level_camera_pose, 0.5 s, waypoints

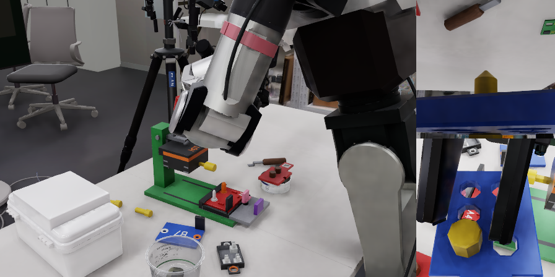R 108 394 1113, -22 58 -79, -96 0 27, 30. L 102 371 1058, 39 65 65, -86 2 50, 27. Camera 590, 0 39 92, 100 0 0
R527598528478558421404500527030 L526593515539565565414502550027

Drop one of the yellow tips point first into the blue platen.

R527598528478558421404500527018 L524591513539565565414502550026
